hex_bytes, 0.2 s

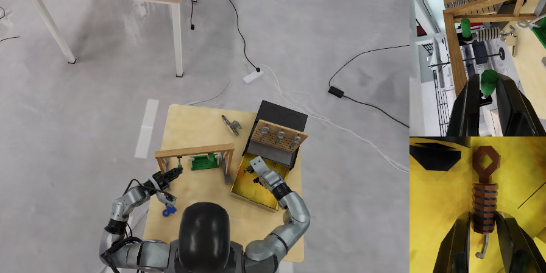R 276 1054 296, 16 93 32, 85 -30 43, 21. L -68 865 265, 79 22 58, -26 97 -1, 14. Camera 1073, 2 91 42, 100 -2 0

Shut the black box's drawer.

7FB7F98137F880D804FFF800800800800800800FFF
